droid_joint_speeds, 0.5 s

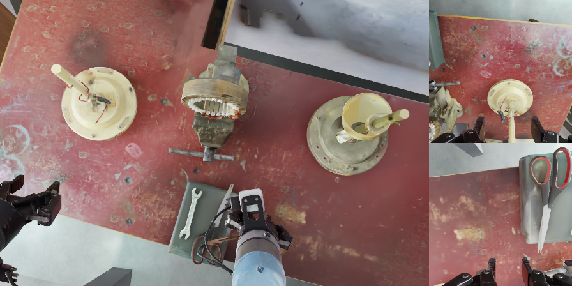R joints 93 -113 137 -131 -95 17, 359 -178 178, 30 -8 -95, 25 97 0, 35. L joints 47 -129 125 -109 -72 -34, 377 246 344, 50 -4 -86, 8 100 0, 61. Camera 374 -78 1058, 16 2 -99, 11 -99 0

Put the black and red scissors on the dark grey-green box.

[0.00, 0.00, 0.00, 0.00, 0.00, 0.00, 0.60, 0.00, 0.00, 0.00, 0.00, 0.00, 0.00, 0.30]
